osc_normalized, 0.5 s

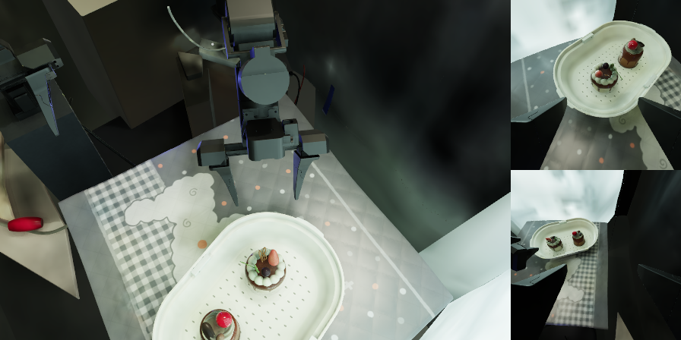R 354 -249 288, 76 1 -65, 0 -100 -1, 86. L 507 4 131, 63 -32 -70, -46 -89 -1, 86. Camera 732 -168 686, -42 28 -86, 56 83 0

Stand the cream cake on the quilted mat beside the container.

[0.000, 0.000, 0.000, 0.000, 0.000, 0.000, -1.00, 0.116, -0.106, -0.137, 0.002, 0.005, -0.088, -1.00]
